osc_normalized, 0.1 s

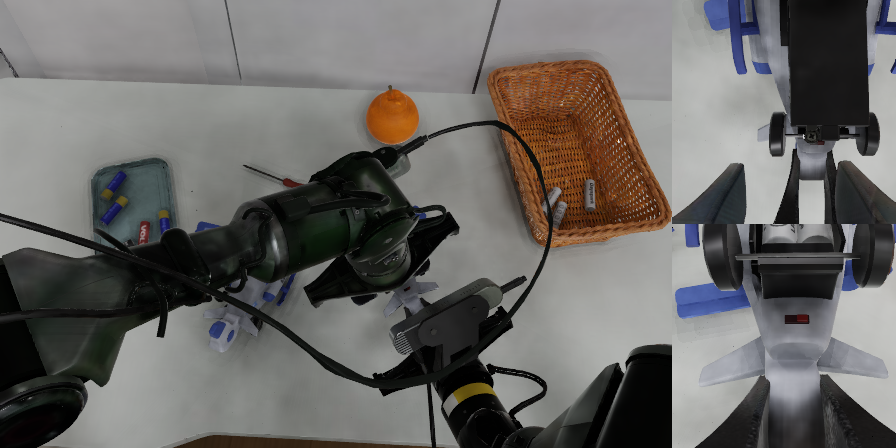R 272 -81 89, 81 33 -49, 48 -85 22, 16. L 280 -37 166, 16 -16 -97, 48 -85 22, 38. Camera 16 0 761, 48 4 -88, 7 -100 0

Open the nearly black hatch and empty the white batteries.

[0.000, 0.000, 0.000, 0.000, 0.000, 0.000, 0.99, 0.001, 0.001, -0.017, 0.000, 0.000, 0.000, 0.22]
